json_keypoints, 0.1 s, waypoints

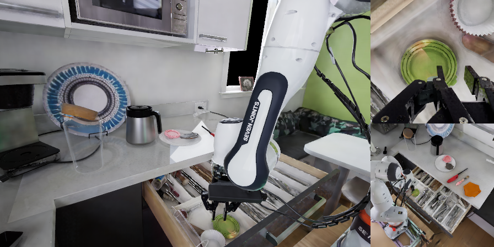R 326 193 -105, 1 0 -100, 52 86 1, 34. Camera -33 553 378, 82 -48 -30, -49 -87 4
{"arm": {"points": [325.2, 193.0, 15.5, 312.4, 170.2, -104.7, 340.4, 216.5, -104.3]}}

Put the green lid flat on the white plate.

{"arm": {"points": [335.9, 194.9, -6.1, 322.6, 171.2, -126.2, 351.1, 218.4, -126.0]}}
